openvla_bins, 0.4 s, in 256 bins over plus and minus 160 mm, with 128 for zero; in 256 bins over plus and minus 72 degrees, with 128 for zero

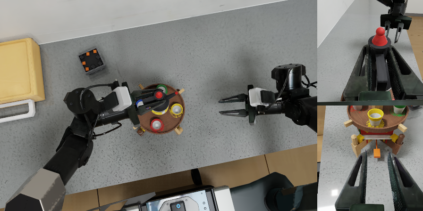R 186 4 727, -94 8 33, -1 -98 21, 25. L 0 -21 628, 95 -28 12, 30 93 -20, 18. Camera 902, 0 -21 -98

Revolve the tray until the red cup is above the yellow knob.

128 128 128 128 128 128 74 129 128 136 128 128 128 0
